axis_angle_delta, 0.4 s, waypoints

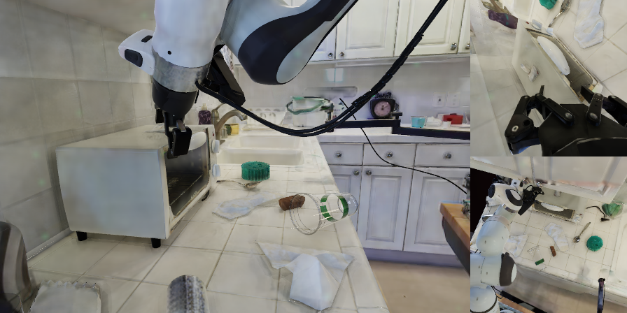R 738 105 208, 51 -48 -71, -54 47 -70, 88. Camera 420 588 301, 32 -92 -23, -95 -32 -3

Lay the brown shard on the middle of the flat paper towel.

position: -5.0 -1.3 -0.5; rotation: 0.98 -0.16 -0.15 1.3; gripper: 8.9
